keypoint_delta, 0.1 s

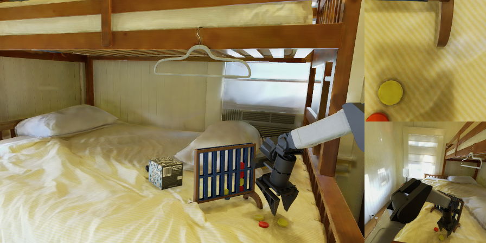R 347 442 768, -6 96 29, 91 -7 42, 52. Camera 482, 1 19 98, 100 -3 0

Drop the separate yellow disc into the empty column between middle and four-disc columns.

R500509498509503491501504488
